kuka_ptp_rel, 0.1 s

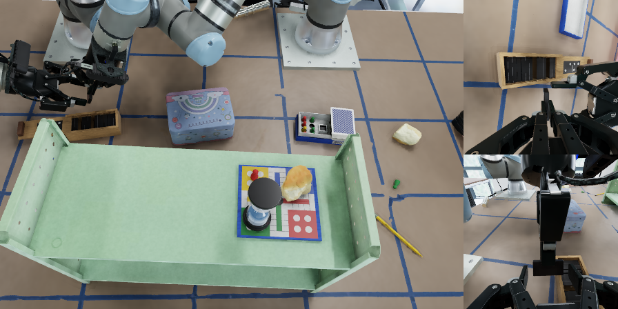R joints 44 -84 133 -84 -61 -162, 305 -310 91, -16 85 -50, 98 18 0, 64. L joints -140 -119 -104 -20 75 -65, 301 -288 99, 8 -49 -87, 17 -85 50, 7. Camera 889 38 807, -49 5 -87, 1 100 5

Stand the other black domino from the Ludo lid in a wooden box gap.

R: PTP_REL {A1 -0.82, A2 0.11, A3 -1.46, A4 1.59, A5 -0.68, A6 -0.53}
R: GRIP(63.7)
L: GRIP(0.0)
